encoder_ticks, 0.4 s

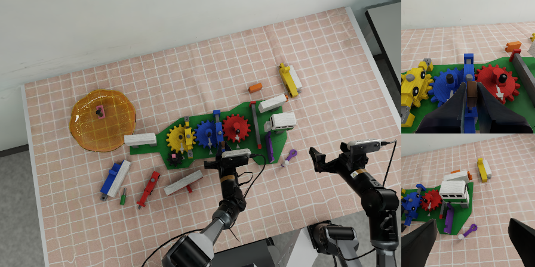R joints -17 49 -45 19 46 -16, 253 -318 258, 73 2 -69, -9 -99 -13, 92. L joints -58 118 -66 -74 -46 41, 379 -45 101, 90 -16 -41, -18 -98 0, 12. Camera 167 97 1180, 25 -7 -97, -27 -96 0
1858,2605,1531,2265,2574,1866,92,1389,3396,1301,1211,1521,2513,12

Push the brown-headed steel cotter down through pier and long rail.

1858,2605,1531,2265,2574,1866,91,1394,3399,1305,1216,1520,2508,0
